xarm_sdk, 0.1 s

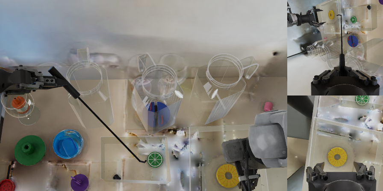R 290 -274 73, 0 0 -100, 99 17 0, 80. L 431 131 309, 25 -73 -64, 12 68 -72, 14. Camera 115 -36 962, 40 -1 -92, -2 -100 0
right.set_servo_cartesian([289.7, -274.0, 73.4, 179.8, 0.1, 99.7])
right.set_gripper_position(757)
left.set_servo_cartesian([431.2, 130.7, 309.0, -131.4, 15.0, -173.7])
left.set_gripper_position(138)

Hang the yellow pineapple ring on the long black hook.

right.set_servo_cartesian([287.3, -271.8, 61.6, 179.9, 0.1, 99.8])
right.set_gripper_position(760)
left.set_servo_cartesian([431.1, 131.0, 308.8, -131.5, 15.1, -173.7])
left.set_gripper_position(0)
